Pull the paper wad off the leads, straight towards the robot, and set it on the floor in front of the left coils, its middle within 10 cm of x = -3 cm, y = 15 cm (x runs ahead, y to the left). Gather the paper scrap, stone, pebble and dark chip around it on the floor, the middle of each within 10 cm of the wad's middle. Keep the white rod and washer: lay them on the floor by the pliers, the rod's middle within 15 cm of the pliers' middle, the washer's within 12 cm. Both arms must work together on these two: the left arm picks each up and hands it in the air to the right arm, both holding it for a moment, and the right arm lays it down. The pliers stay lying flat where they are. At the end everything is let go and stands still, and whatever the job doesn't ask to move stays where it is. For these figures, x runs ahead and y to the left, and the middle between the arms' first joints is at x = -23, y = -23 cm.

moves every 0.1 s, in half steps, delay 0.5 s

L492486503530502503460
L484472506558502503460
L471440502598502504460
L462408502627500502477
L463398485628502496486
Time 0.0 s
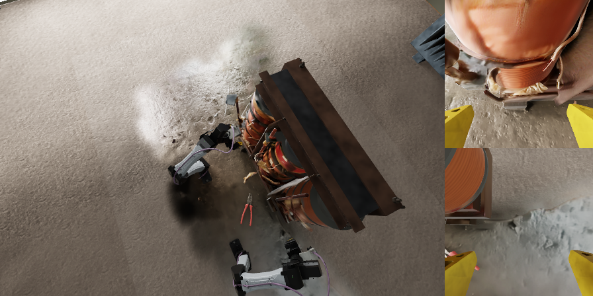C573 R599776196543588521546499411095 L526774354575556536542502409094

L464402472621502493500
L473414454603506489500
L481426447589508484500
L487432448575506487500
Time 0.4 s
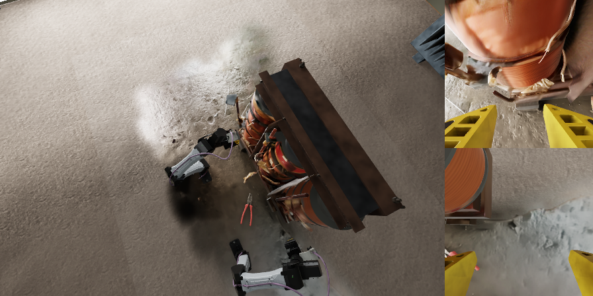C573 R599776196543588521546499411095 L524773351575547546537528411041

L489432453568502488500
L500434453561494493500
L508442451557488500500
L521450441556480513500
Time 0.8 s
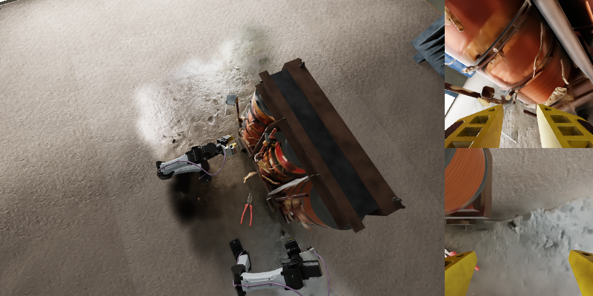C573 R599776196543588521546499411095 L520764339584513552528571435033

L535458435555470524500
L551466420553468529500
L555460411546470528500
L557464407529484518500
